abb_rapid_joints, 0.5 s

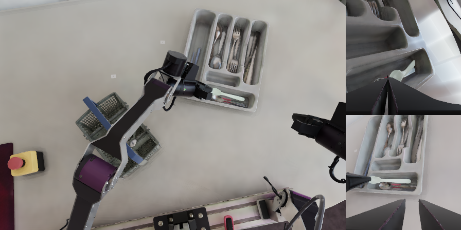R joints -30 50 48 -54 -27 1, 226 -341 218, 64 11 -76, -27 -90 -35, 15. L joints -38 144 109 -15 41 -13, 395 -176 69, 0 -82 -58, -67 -43 61, 2. Camera 147 -1 762, 26 -5 -96, -19 -98 0
T_ROB_R: MoveAbsJ [-30.4,50.2,47.8,-53.7,-26.7,0.7], vmax, fine, tool0;
T_ROB_R: g_MoveTo 15.2;
T_ROB_L: MoveAbsJ [-38.0,143.7,109.2,-15.0,40.6,-13.1], vmax, fine, tool0;
T_ROB_L: g_MoveTo 2.2;

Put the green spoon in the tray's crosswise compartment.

T_ROB_R: g_MoveTo 16.4;
T_ROB_L: MoveAbsJ [-38.2,144.2,109.5,-14.8,40.7,-13.1], vmax, fine, tool0;
T_ROB_L: g_MoveTo 0.0;
